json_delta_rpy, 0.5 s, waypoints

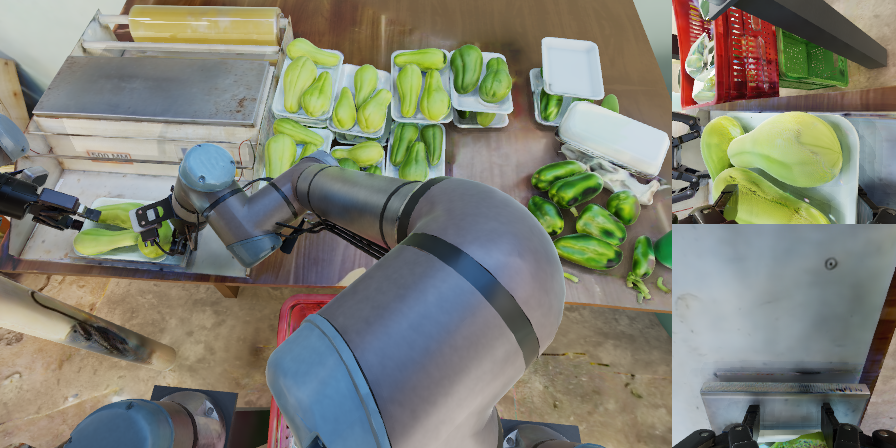R 374 397 45, 0 53 -85, -100 0 1, 53. L 377 573 70, -1 -72 -69, 0 69 -72, 87. Camera 74 2 752, 44 8 -89, 9 -100 -5

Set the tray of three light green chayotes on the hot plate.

{"right": {"position": {"x": 0.4, "y": -4.5, "z": 0.6}, "rotation": {"roll": -7.0, "pitch": -0.1, "yaw": 0.3}}, "left": {"position": {"x": 0.2, "y": 12.0, "z": 0.8}, "rotation": {"roll": 0.1, "pitch": 0.0, "yaw": 0.0}}}
